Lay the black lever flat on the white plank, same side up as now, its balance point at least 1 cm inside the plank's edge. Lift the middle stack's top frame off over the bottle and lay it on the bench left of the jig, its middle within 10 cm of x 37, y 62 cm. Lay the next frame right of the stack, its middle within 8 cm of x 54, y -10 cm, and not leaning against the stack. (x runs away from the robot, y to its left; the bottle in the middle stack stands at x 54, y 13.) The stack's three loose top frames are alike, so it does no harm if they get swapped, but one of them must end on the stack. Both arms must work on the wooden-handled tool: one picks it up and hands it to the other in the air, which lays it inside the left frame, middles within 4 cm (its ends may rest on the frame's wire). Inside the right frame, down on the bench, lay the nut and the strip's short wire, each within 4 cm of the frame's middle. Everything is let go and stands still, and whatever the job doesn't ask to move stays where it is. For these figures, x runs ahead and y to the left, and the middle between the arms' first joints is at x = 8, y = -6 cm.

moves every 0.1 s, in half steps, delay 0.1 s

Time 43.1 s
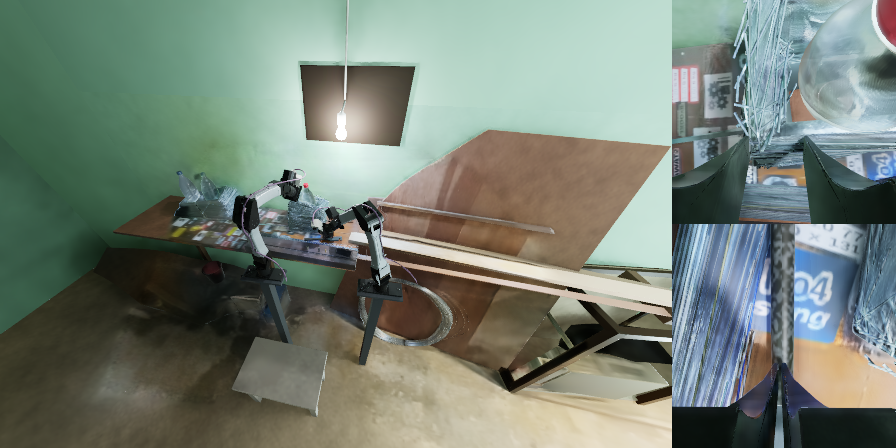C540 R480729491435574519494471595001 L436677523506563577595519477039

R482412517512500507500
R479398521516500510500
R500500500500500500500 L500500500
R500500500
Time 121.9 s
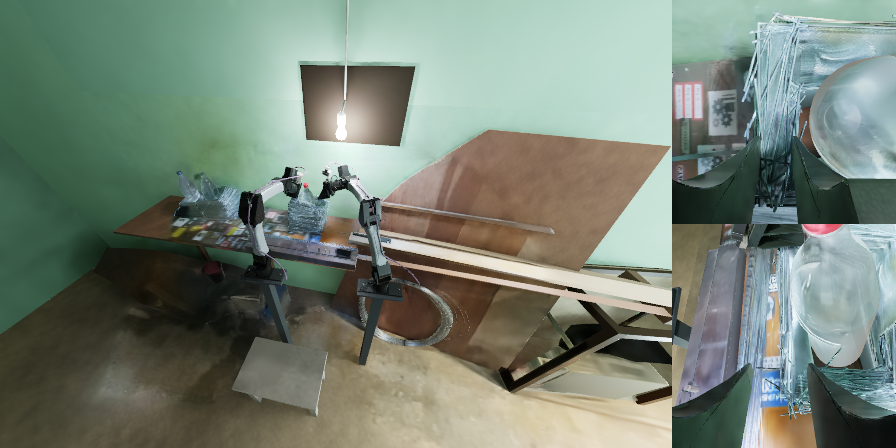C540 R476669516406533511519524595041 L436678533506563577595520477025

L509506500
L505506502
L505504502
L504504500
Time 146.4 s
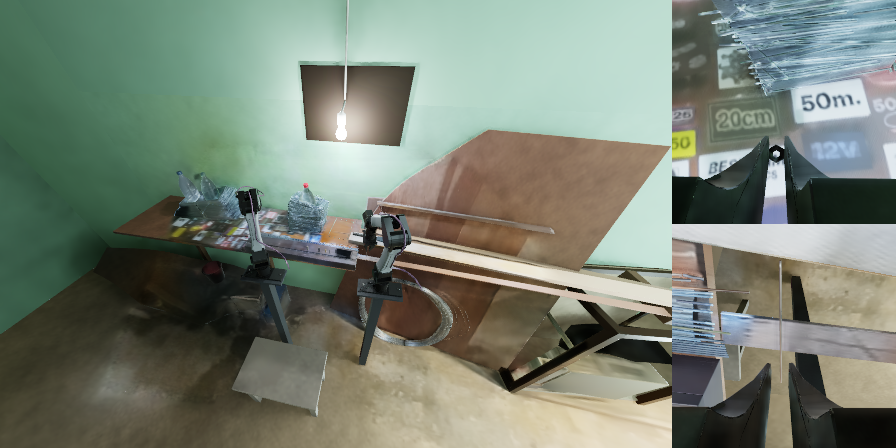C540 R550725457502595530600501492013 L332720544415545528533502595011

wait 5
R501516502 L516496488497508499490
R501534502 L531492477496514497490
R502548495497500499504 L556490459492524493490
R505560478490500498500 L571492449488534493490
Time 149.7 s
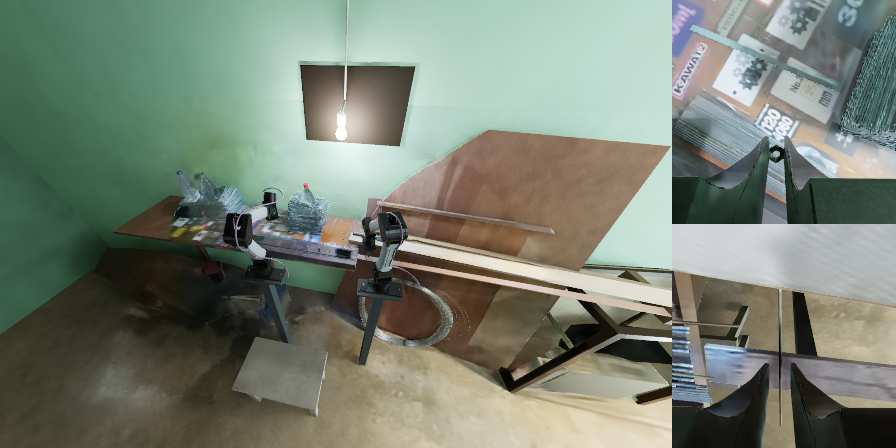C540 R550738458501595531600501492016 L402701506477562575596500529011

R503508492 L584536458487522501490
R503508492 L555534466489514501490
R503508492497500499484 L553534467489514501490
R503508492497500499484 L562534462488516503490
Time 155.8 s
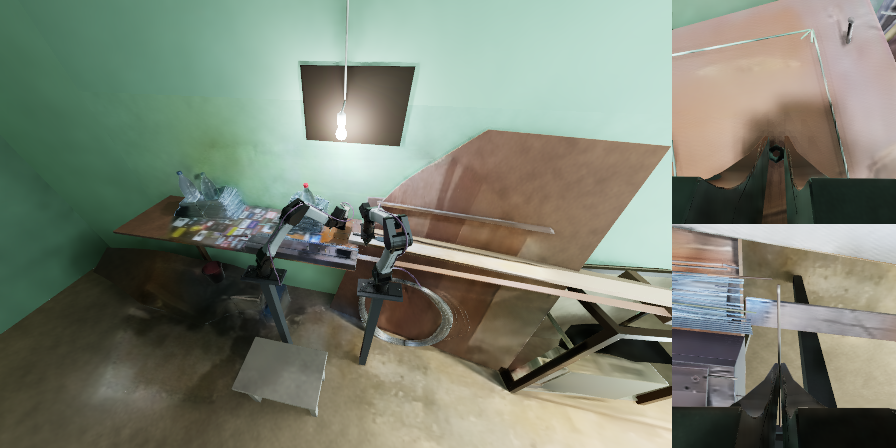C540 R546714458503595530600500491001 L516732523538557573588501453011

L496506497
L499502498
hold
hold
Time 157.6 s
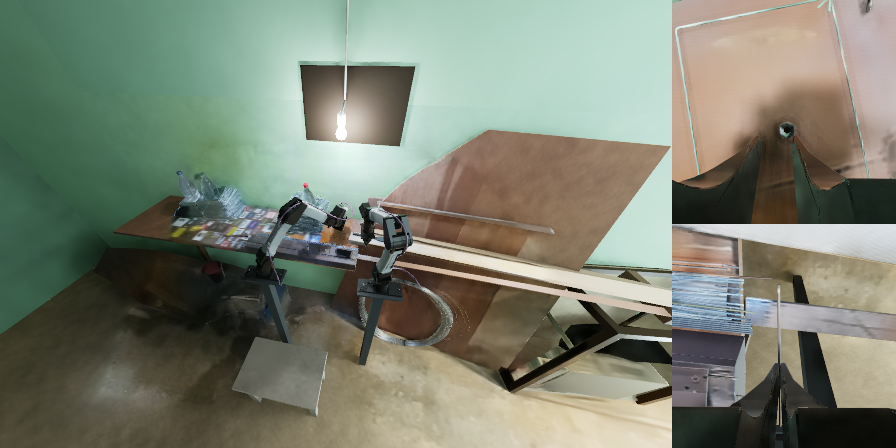C540 R546714458503595530600500491001 L511731519532563570589505454024

L483404450498494492500
L478406439497494493500
R494492511 L477406440498492492500
R489484523 L475406441498492492500
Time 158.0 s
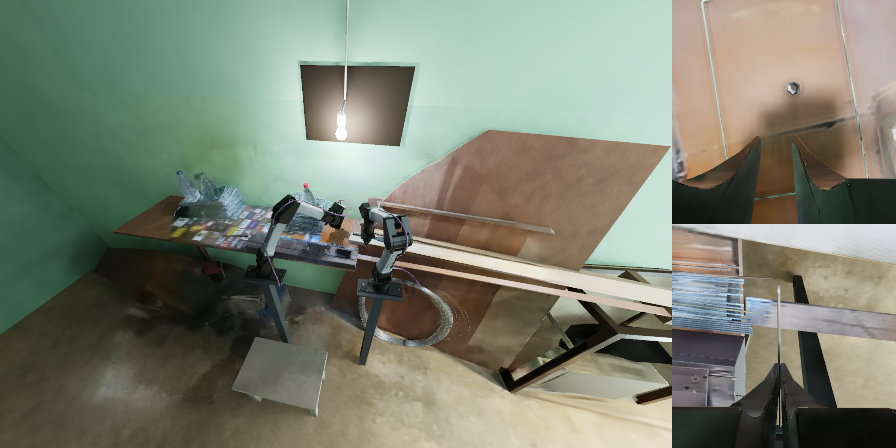C540 R546713458503595530600500491001 L505722511529567568590505457024

R485480534 L471410443497490493500
R475490547498500501500 L465414448496490491500
R467498557 L461418454498490490500
R461498567498502501500 L458422458498490490500
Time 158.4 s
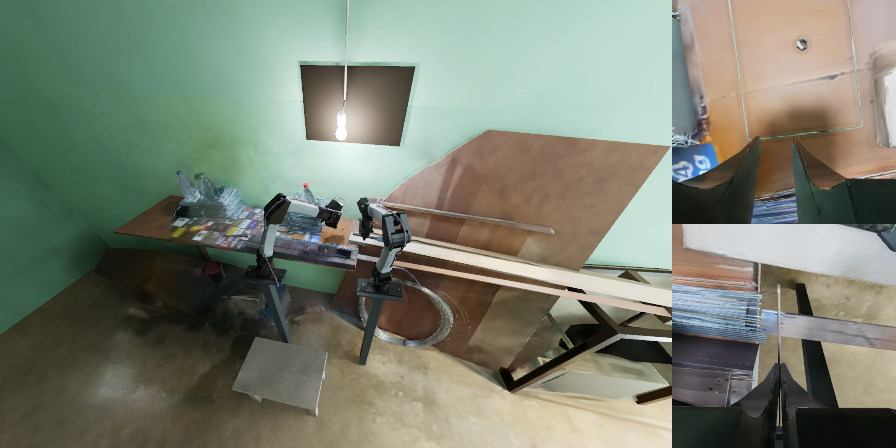C540 R543708465501594533600501493001 L498713501524572565592506460024

R474504543 L476438472500494491500
R474512543500504500500 L474442477500494491500
R467518553503506501500 L460448477497494495500
R458520570504504503500 L449444475497494495500
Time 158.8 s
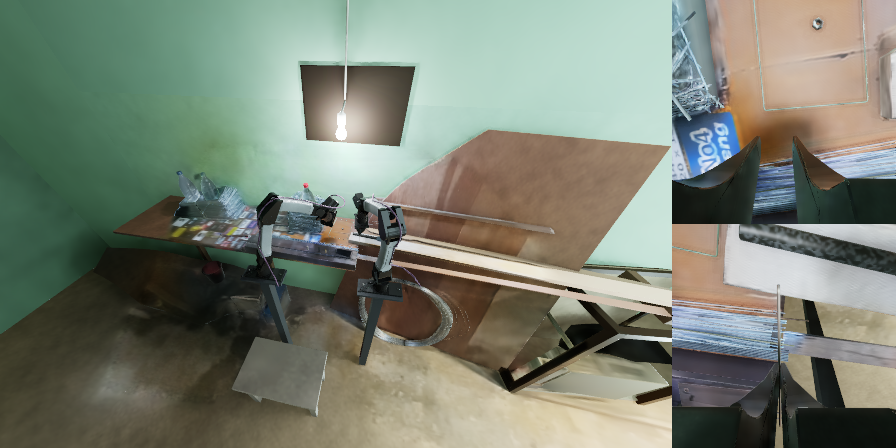C540 R537707474499594535600503493001 L491708496521574564593505463024

R471520551 L467444487499496489500
R472518553503506501500 L466446489499496489500
R466518560503506501500 L456454490497496493500
R458522575505504502500 L443456487495494494500
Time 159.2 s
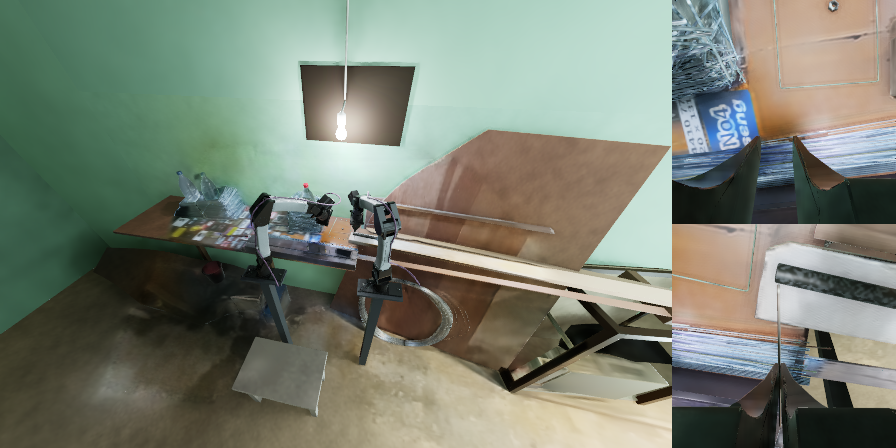C540 R529707485497592538600506493001 L483703492519576562594506465024

R472524553 L464456493498496492500
R474524552502504499500 L464458493499496489500
R466522560504506500500 L458462491497496493500
R459524572504506500500 L447460490495496494500
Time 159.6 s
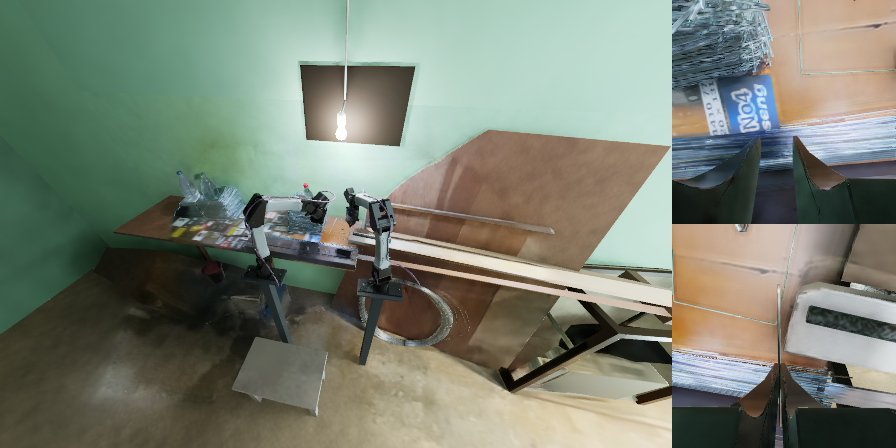C540 R524708493495591541599508493001 L476699491517577561594505468024

R473526550 L466460494498498492500
R475536551502506499500 L468462493498500492500
R472546559 L460466490497500493500
R464556570502504499500 L450464488496498495500
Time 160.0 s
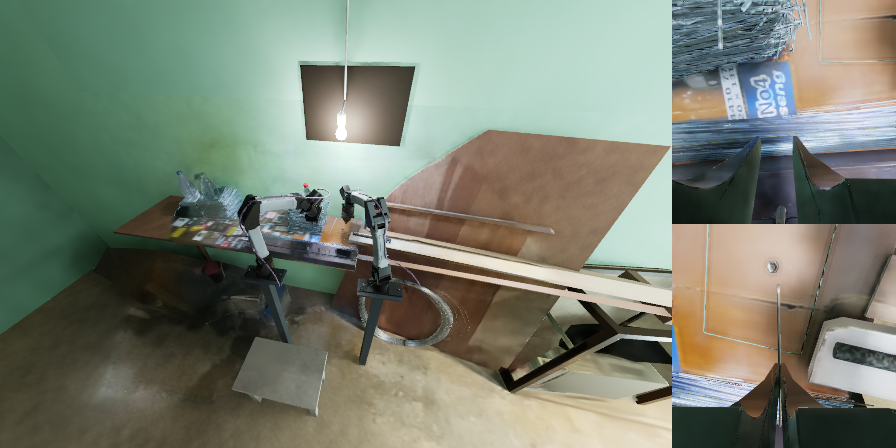C540 R518709503494589544599510493001 L469696489515579560595504470024

R475552547 L467464491499500494500
R484564536 L472466493499502494500
R483572539 L465470492
R479588545 L456468492498502496500
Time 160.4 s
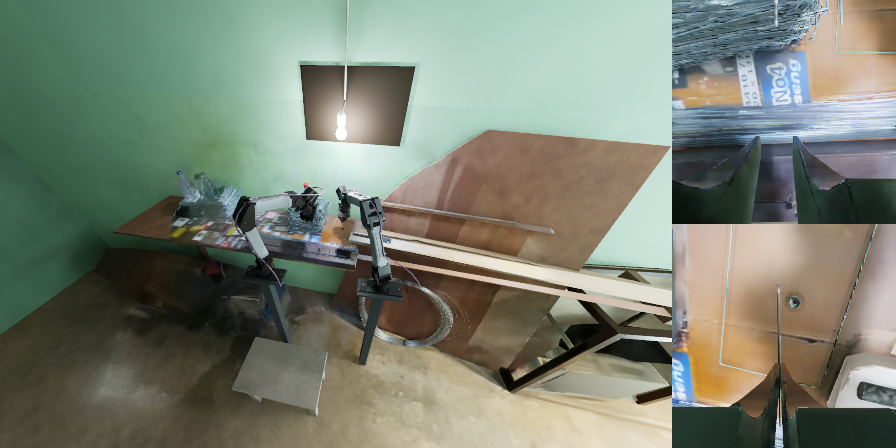C540 R512715511493588546599512493001 L462694488514580558596503473024

R484594532496504495500 L450460488498500496500
R489588525496504495500 L445458486496500497500
R498572514498504496500 L448458489
R502562510 L456458492499502494500
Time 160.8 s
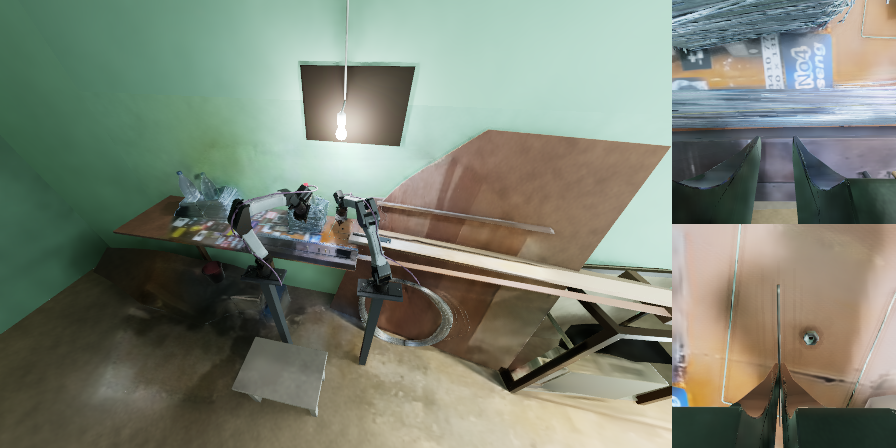C540 R509725517493588546599512493001 L453691486510583555597504476024

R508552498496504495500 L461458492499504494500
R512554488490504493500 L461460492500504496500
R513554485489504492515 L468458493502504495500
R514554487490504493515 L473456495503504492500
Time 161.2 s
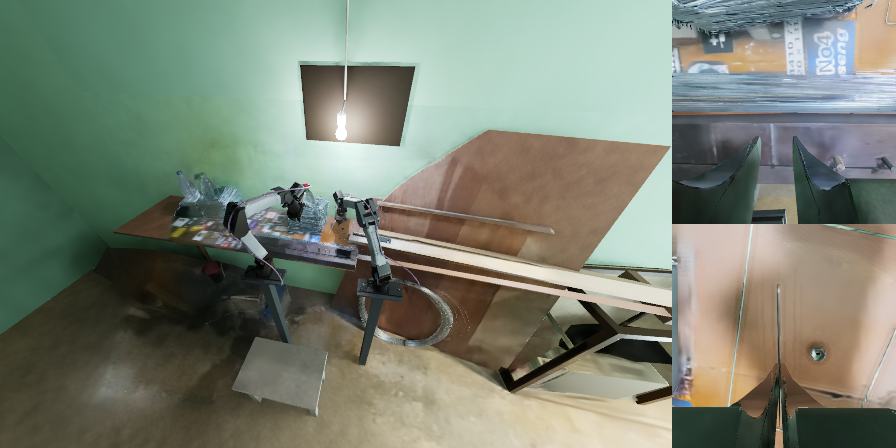C540 R508726519492587549599513493002 L444689484508585552597504478024

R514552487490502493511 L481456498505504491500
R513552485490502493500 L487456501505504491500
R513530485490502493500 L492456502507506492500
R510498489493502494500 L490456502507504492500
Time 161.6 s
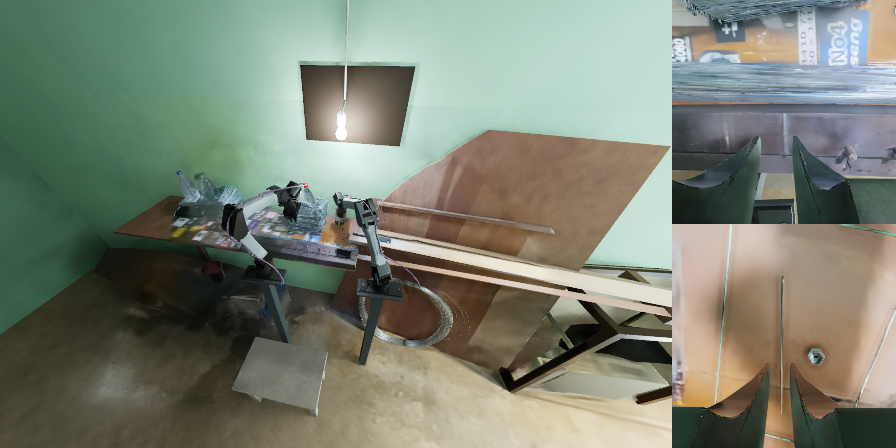C540 R508729518493588547599512492015 L440688483507586550598504479024

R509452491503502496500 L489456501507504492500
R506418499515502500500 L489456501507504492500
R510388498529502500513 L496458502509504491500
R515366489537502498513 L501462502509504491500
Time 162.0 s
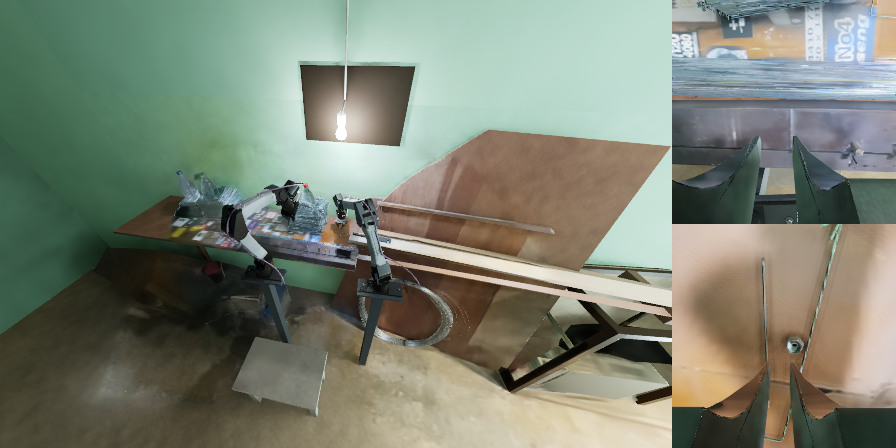C540 R511729515497590544599508491017 L437687483507587549598504479024

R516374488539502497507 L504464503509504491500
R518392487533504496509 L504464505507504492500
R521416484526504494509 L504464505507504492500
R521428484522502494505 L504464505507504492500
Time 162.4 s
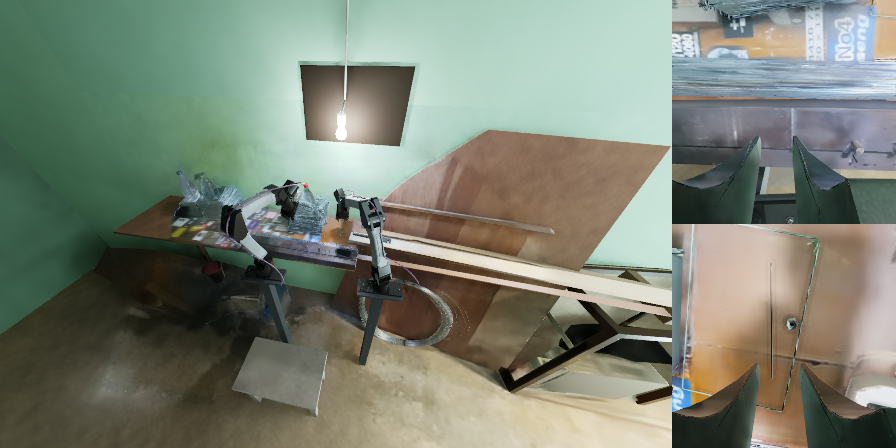C540 R512714513498581559599508491033 L437686483507587550598504479024

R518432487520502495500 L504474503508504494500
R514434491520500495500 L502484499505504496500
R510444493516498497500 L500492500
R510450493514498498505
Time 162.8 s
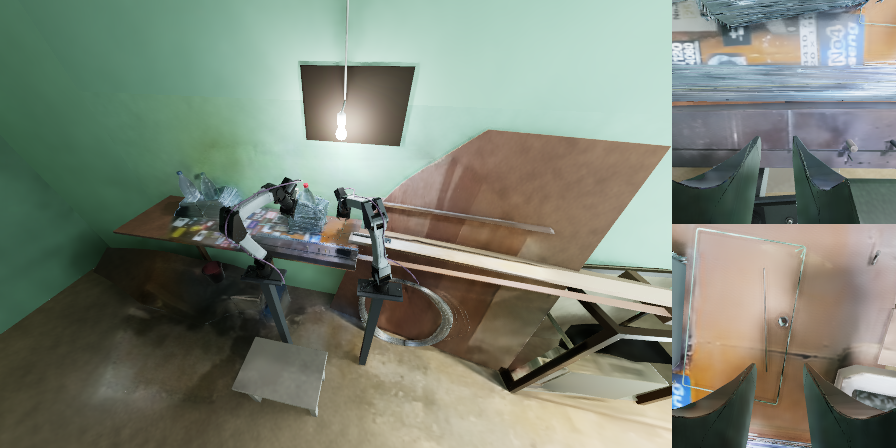C540 R514709511501577564599507490035 L437682483511585552597502477024

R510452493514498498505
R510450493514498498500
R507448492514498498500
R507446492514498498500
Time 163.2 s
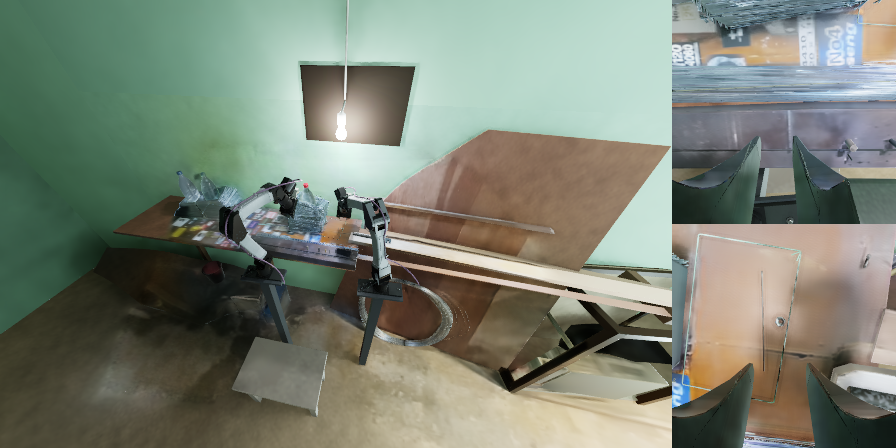C540 R515706510502574567599506490040 L437682483511585552597501477024

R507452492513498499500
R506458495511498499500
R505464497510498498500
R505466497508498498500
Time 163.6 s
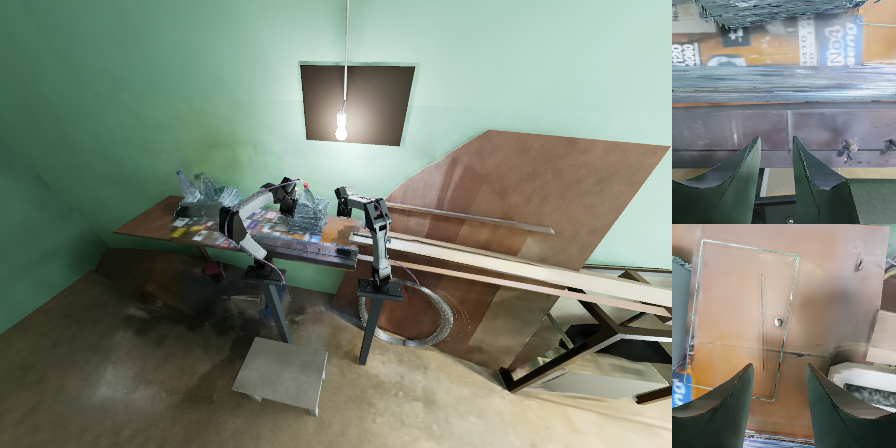C540 R515704510503573569599506489040 L437682483511585552597501477024

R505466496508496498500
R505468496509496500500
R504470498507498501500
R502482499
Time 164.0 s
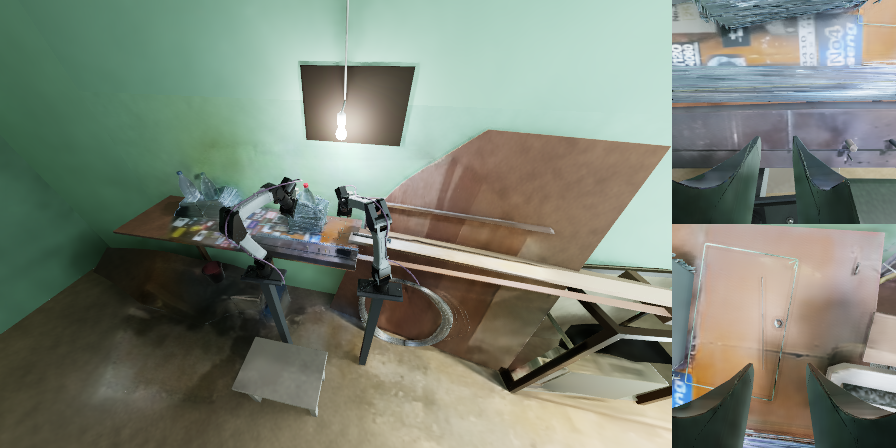C540 R516701509503571571599506490040 L437682483511585552597501477024

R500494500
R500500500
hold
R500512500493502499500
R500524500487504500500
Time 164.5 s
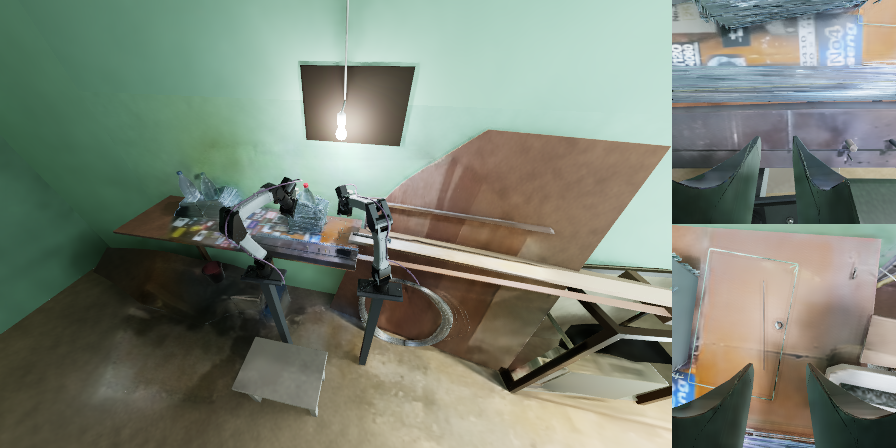C540 R516700509503570571599506491040 L437682483511585552597501477024

R495546509477510502491
R489564518467514504491
R490586520461518507488
R486592518459520511493
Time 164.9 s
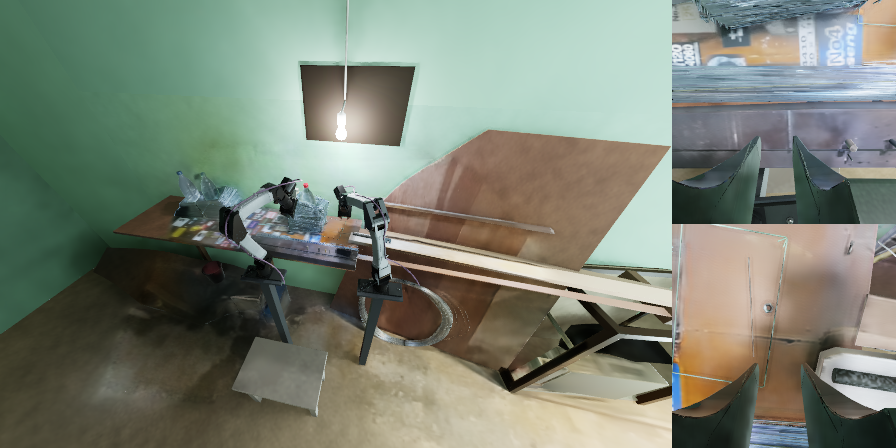C540 R516706507508580559599499488030 L437682483511585552597501477024

R488590521464520512491
R484586523468520513494
R484562518479514512500
R484558518488512512500
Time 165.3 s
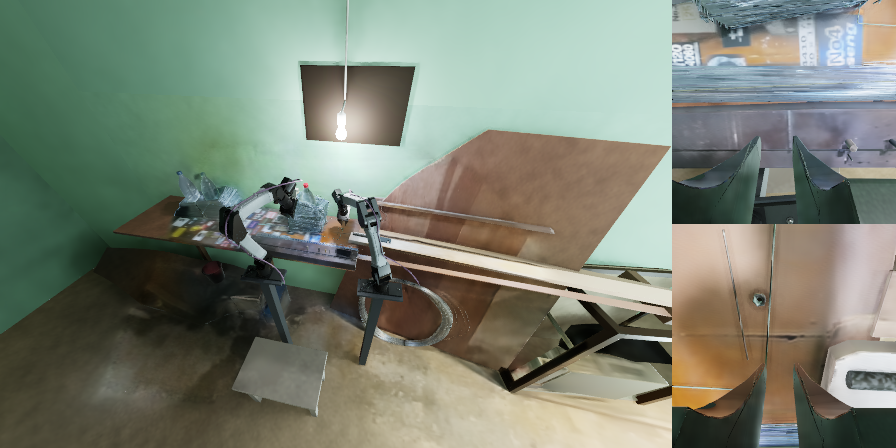C540 R516719508512590541598496481020 L437682483511585552597501477024

R486552518494508511500
R489556518497508508500
R493552512494508507500
R496554506494506505500
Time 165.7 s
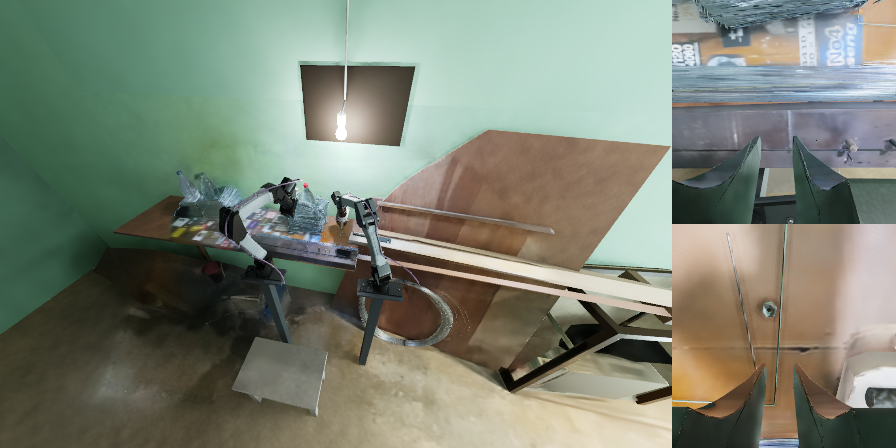C540 R514723510510591540598498479020 L437682483511585552597501477024

R497554504494506505500
R500554500493506503500
R503560492488506503500
R503562492488506503500
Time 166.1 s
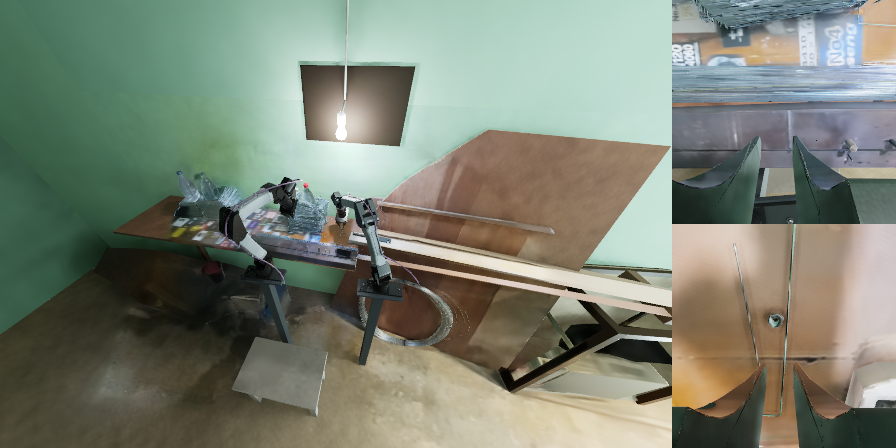C540 R513725511510590542598500479020 L437682483511585552597501477024

R503558492488506503500
R503558492490504502500
R503558492490504502500
R504556489488504503500
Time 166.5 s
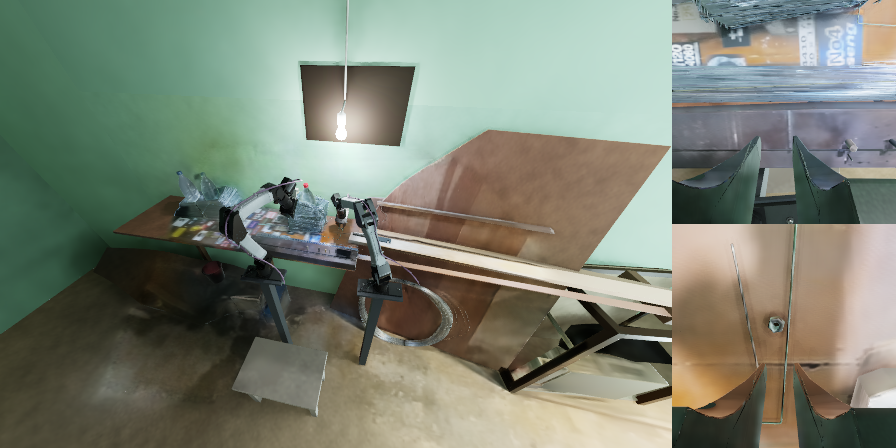C540 R513728512509590542598500478020 L437682483511585552597501477024

R504552489487504501500
R505548491490504502500
R503544492490504502500
R505542491490504502500
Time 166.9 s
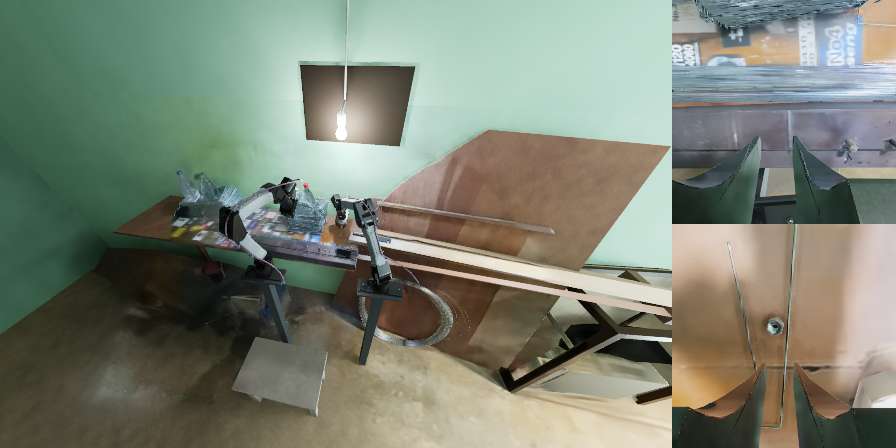C540 R513729511510591541598499478020 L437682483511585552597501477024

R503542492490504502500
R504536494492504502500
R505524496495504503500
R502508499
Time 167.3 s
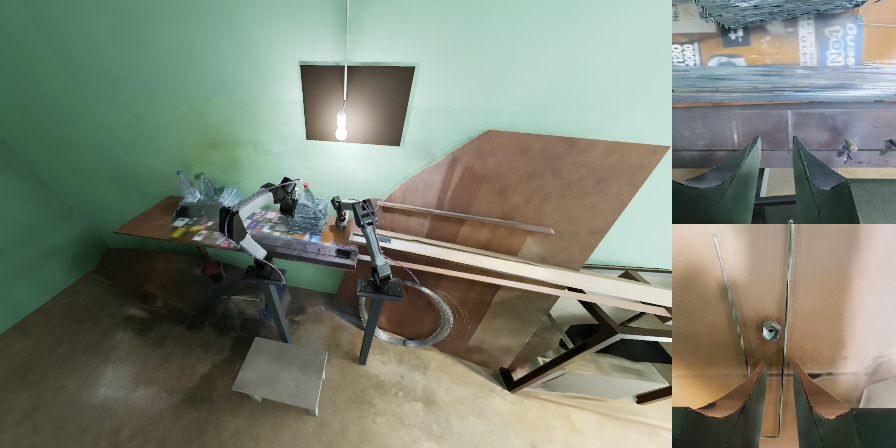C540 R513734510510592537597499477020 L437682483511585552597501477024

hold
hold
R500502500498502501480
R500502500498502501480
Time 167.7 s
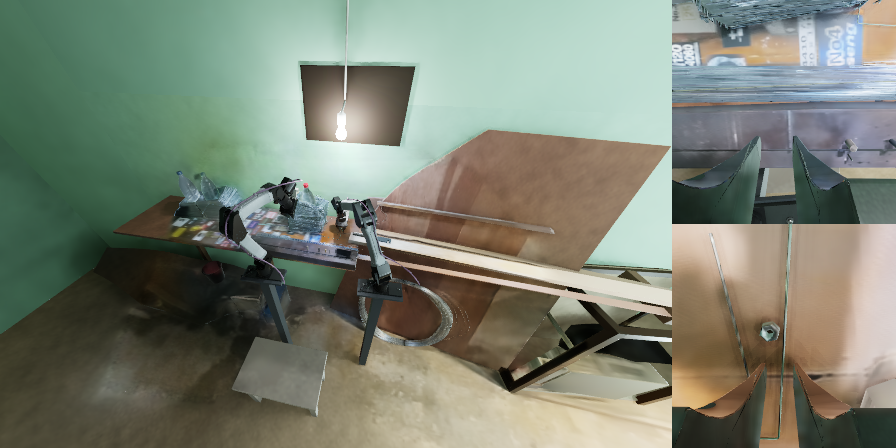C540 R513734510510592537597499477013 L437682483511585552597501477024

R498502501498502501494
R497502499
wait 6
R502496499
R506490499
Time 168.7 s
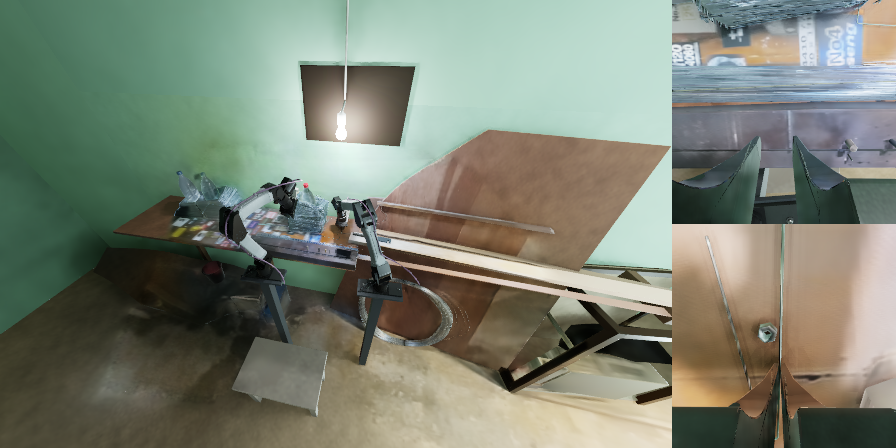C540 R513734510510592537597499476002 L437682483511585552597501477024

R517490499
R528490498
R538490496
R546492494
R549492492
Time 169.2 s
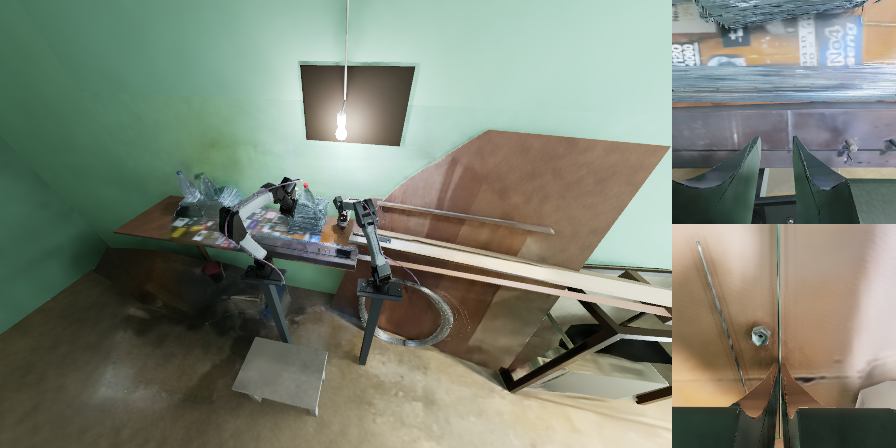C540 R515734511508593537597502474002 L437682483511585552597501477024

R551492492501496493499
R540492492501496493499
R532492492500494491499
R523492493500494491499
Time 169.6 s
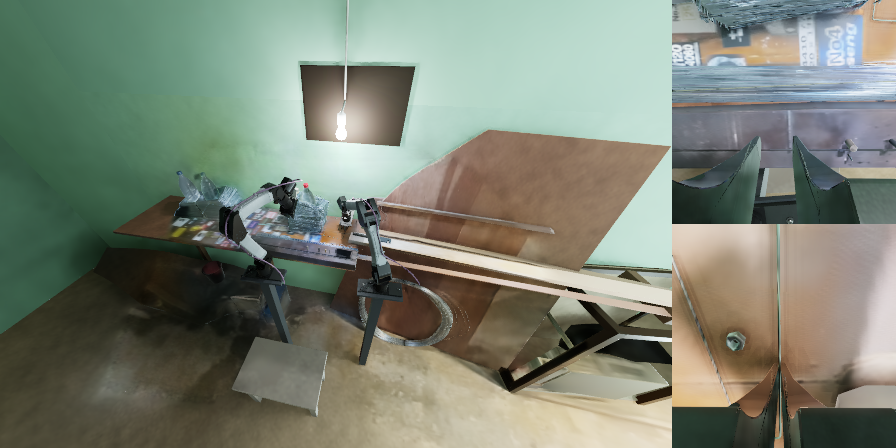C540 R519734510507593537597503474002 L437682483511585552597501477024

R522492494500496491499
R522492494500496491514
R522492494501496493512
R520492495501498493509
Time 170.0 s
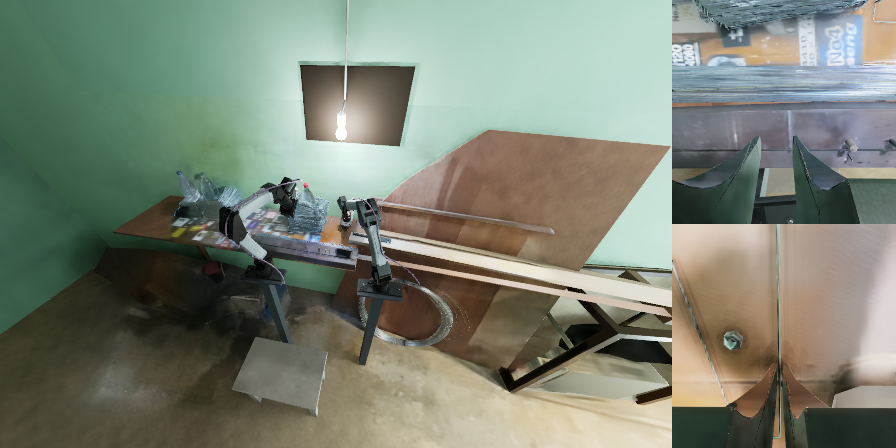C540 R520734510507593537597503475008 L437682483511585552597501477024

R518492496501498493500
R513492499502500495500
R509492500
R505492502
